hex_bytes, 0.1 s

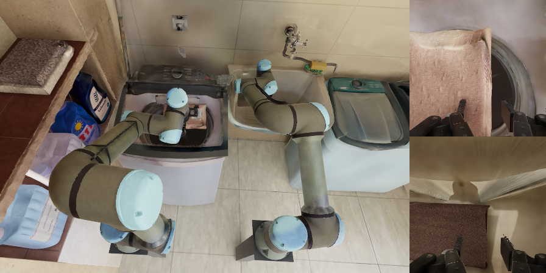R 392 1127 965, 16 99 -1, -99 16 3, 50. L -85 906 632, 1 96 30, -1 30 -96, 50. Camera 1059, 2 85 52, 100 -2 0

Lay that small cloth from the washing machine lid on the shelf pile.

8008008008008008006E180180983F8008008007A1
